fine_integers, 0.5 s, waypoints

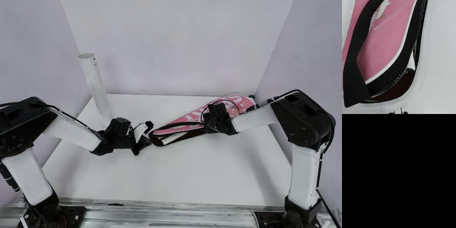R 456 -174 61, 78 16 -60, 59 11 80, 44. L 307 109 56, 47 -67 -58, -82 -57 0, 8. Camera -177 1 658, 75 1 -66, 3 -100 1
45635,-17400,6094,15281,18555,9298,4409,30680,10877,5601,21901,-11388,11330,770

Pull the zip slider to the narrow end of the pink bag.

40148,-20248,5423,13868,19137,8763,6634,30677,10879,5597,21913,-11380,11318,820
